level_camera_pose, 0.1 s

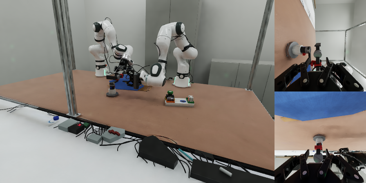R -172 333 1460, -27 67 -69, 93 0 -37, 68. L -116 314 1305, -92 -1 40, 1 -100 0, 68. Camera 487, 0 32 95, 100 0 0
R457583615473567431593500463068 L471579576408499540501400500068

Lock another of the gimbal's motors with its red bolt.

R456586612473567431593500463068 L465579576407500536500400500068
